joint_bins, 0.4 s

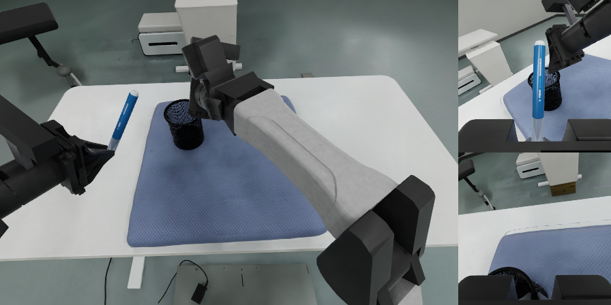R joints 35 136 135 -32 11 28, 532 103 96, 78 31 -55, 17 -94 -29, 7. L joints 17 66 52 -8 42 30, 364 255 150, 85 -45 -28, -52 -82 -24, 12. Camera 114 15 487, 60 3 -80, 1 -100 -2

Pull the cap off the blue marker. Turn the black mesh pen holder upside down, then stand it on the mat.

128 125 122 132 128 129 102 128 128 128 128 128 128 0
